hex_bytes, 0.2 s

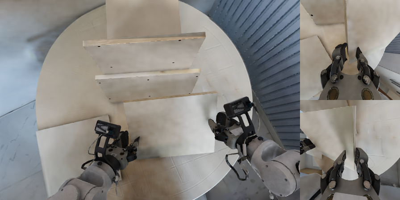R 188 737 39, -49 70 52, 87 36 34, 26. L -66 773 -19, 43 71 56, 90 -38 -21, 27. Camera 896, -1 99 14, 100 1 0

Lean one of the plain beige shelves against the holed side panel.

8D474584880097972BD218D67487C67FF9658E4D1F
